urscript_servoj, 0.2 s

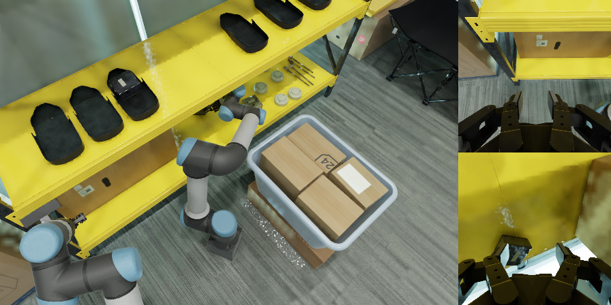R joints -266 -75 97 -115 -55 137, 316 -812 187, 57 0 -82, 55 75 38, 63. L joints -232 -108 66 -76 -79 -20, 370 72 618, 43 -24 -87, -49 -87 0, 35. Camera -183 142 1503, 19 -48 -86, -93 -38 0
servoj([-4.6364, -1.3132, 1.6919, -1.9988, -0.9668, 2.3867]) # right
rq_move(66) # right
servoj([-4.0499, -1.8773, 1.1494, -1.3285, -1.3709, -0.3567]) # left
rq_move(150) # left

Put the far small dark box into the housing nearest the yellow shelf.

servoj([-4.5187, -1.1108, 1.4446, -1.9376, -1.1138, 2.6425]) # right
rq_move(65) # right
rq_move(149) # left
